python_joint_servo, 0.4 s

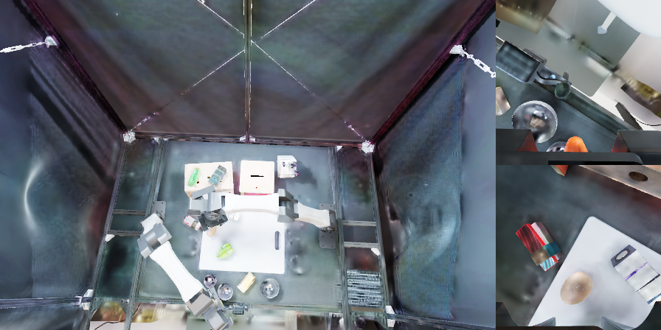R joints 4 139 137 -77 2 63, -34 113 94, 3 20 -98, 45 -88 -17, 54. L joints -52 121 105 -67 0 9, -291 119 72, -7 -7 -99, -52 85 -2, 24. Camera -277 -31 1345, 39 1 -92, 2 -100 0
right.servo_j([0.062, 2.418, 2.399, -1.349, 0.028, 1.100])
right.gripper.move(0.054)
left.servo_j([-0.903, 2.120, 1.826, -1.175, 0.000, 0.164])
left.gripper.move(0.024)

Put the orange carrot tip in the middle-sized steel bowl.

right.servo_j([0.056, 2.378, 2.307, -1.319, 0.030, 1.459])
right.gripper.move(0.055)
left.servo_j([-0.814, 2.116, 1.906, -1.188, -0.005, 0.053])
left.gripper.move(0.012)
